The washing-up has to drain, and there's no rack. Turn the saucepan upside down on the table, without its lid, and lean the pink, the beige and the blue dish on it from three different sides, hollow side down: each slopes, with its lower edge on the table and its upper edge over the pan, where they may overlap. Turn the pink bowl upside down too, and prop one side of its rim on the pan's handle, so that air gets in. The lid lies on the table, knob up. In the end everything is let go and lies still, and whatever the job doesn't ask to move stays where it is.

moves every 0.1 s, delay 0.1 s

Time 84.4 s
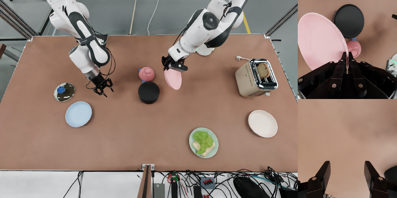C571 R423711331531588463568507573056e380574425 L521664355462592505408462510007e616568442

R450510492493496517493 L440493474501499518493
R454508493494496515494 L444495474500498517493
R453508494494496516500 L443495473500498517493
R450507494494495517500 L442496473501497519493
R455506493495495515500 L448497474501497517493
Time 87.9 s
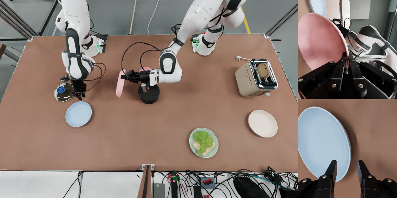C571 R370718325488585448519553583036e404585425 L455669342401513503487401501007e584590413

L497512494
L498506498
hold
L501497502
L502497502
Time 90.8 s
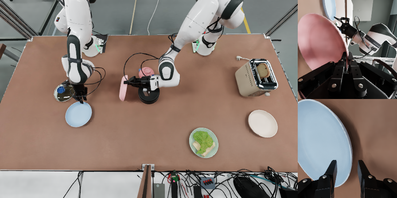C571 R370724320492585448520553583036e407590420 L456686342401515501485401501007e580597408

R492520491500502504500 L493508490501500504493
R492518493500502503500 L493506490500500504493
R493515495501502503500 L492505490500501504493
R493512496501502503500 L493504490500501503493
R494511497501502503500 L493503490501501503493
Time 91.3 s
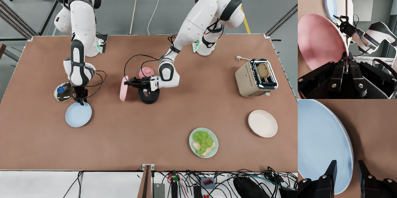C571 R370728318491585448519553583036e411594417 L456689342401514501486401501007e579598407

R493510498501502503500 L493503491501501503493
R493510499501502503500 L499505491500501496514
R493510500501502503500 L505506492500501489513
R495508500501502502465 L513510494500501482521
R497505499500501502465 L520512496501500478511
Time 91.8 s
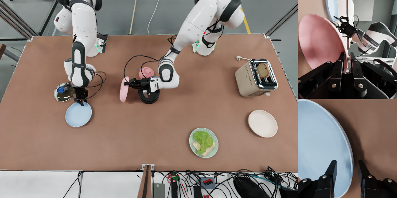C571 R369729317489585448519553583035e412596416 L456690340402518501482402501018e579599407

R499501499500500501468 L527516500500500476513
R500498499500500500484 L532520503500500475506
R501496500500500499492 L534525505500500474512
R501496500500500499493 L535529507500500473507
R501496501500500499493 L534525508500500476506
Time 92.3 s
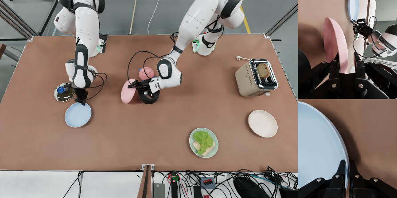C571 R368731317487585448519553583008e414599416 L464698337410544502456410502036e579596410

R501496501 L531520508500499480500
R501496501 L530512507500499484500
R501496501 L530507506500499487500
R501496501 L530502506500499490500
R501496501 L530498506500499492500
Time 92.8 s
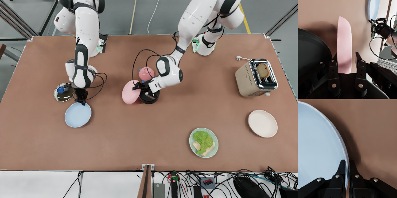C571 R368731317487585448520553582008e414599416 L472706338421561502439421502040e578595412

R500497501 L528493507500499494500
R500497501 L525490508500499495500
R499499502 L521489508501500496500
R499500503 L520488508501500496500
R498501503 L519489508501500496500
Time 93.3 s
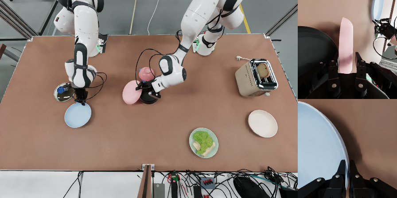C571 R369730316488585448520553582008e413598416 L478705337423563501437423502040e580592414

R498502503 L518489508501500497500
R499501502 L517490509501500497500
L515492509501500497500
L513493509501500497500
L512495508501500497500
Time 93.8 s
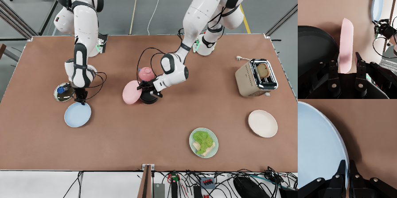C571 R368730317488585449520553583008e413598416 L480703337423564501436423502040e582590415

L511495508501500497500
L511496507501500497500
L510496507
L509495506
L506496505
